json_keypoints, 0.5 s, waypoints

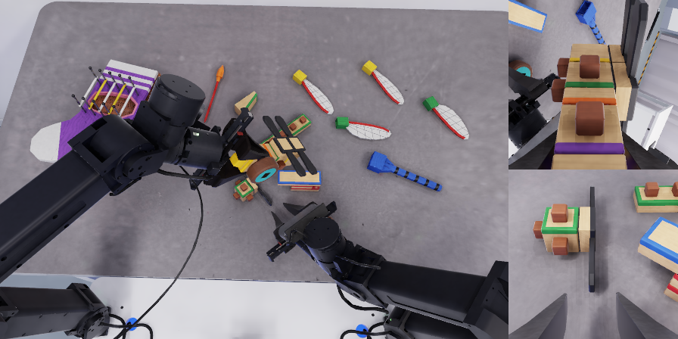R 226 -66 45, 67 53 -52, 63 -78 0, 31. L 246 -14 261, 14 -79 -60, 31 -54 78, 31. Camera -12 -14 824, 39 1 -92, 3 -100 0
{"right": {"points": [145.9, -130.6, 107.3, 210.0, -46.7, 44.9, 241.9, -86.3, 45.1]}, "left": {"points": [228.9, 80.7, 332.7, 254.0, -27.6, 280.9, 237.9, -0.1, 240.8]}}

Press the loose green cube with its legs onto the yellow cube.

{"right": {"points": [149.6, -126.5, 106.3, 215.2, -41.9, 46.2, 247.3, -82.5, 46.3]}, "left": {"points": [229.8, 81.2, 336.3, 256.0, -23.1, 280.1, 245.1, -4.1, 251.4]}}
